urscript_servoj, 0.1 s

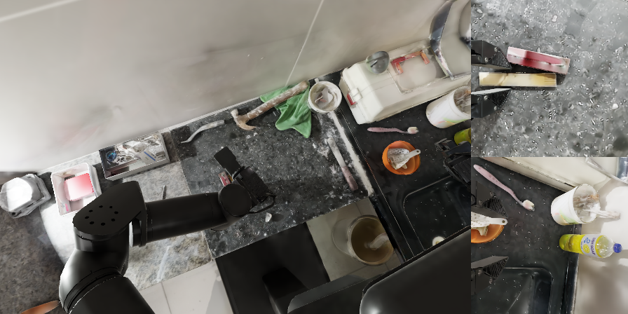R joints 75 -56 -28 -136 -109 -29 -70, 161 -548 153, 10 -52 -85, -98 -18 0, 60. L joints -68 30 -119 -110 149 -25 61, 271 56 15, 0 0 -100, 32 -95 0, 32. Camera 216 131 894, 20 -10 -97, -34 -94 2
servoj([1.3069, -0.9776, -0.4843, -2.3657, -1.9087, -0.5085, -1.2258]) # right
rq_move(107) # right
servoj([-1.1792, 0.5178, -2.0856, -1.9199, 2.6088, -0.4286, 1.0604]) # left
rq_move(177) # left

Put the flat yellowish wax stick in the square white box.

rq_move(105) # right
servoj([-1.1730, 0.5098, -2.0867, -1.9084, 2.6081, -0.4252, 1.0544]) # left
rq_move(188) # left
